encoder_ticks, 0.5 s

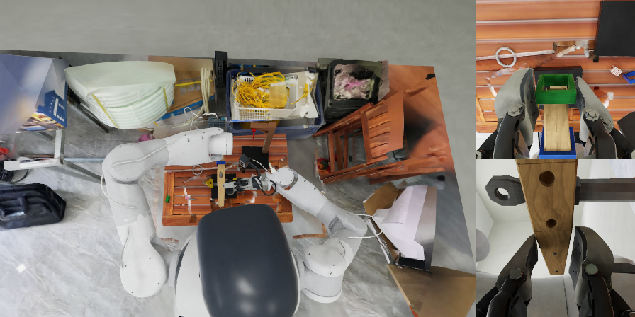R joints -58 -49 22 -92 46 -13 51, 294 60 229, -16 99 0, 0 0 -100, 31. L joints -16 -71 34 -94 -65 52 -19, 469 87 234, 30 2 -95, 5 -100 -1, 36. Camera 73 3 1325, 30 1 -95, 4 -100 0
1390,1491,2302,1000,2576,1904,2629,31,1864,1245,2431,977,1306,2638,1837,36

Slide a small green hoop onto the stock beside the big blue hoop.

1390,1491,2302,1000,2576,1904,2629,13,1822,1229,2476,943,1230,2615,1890,18
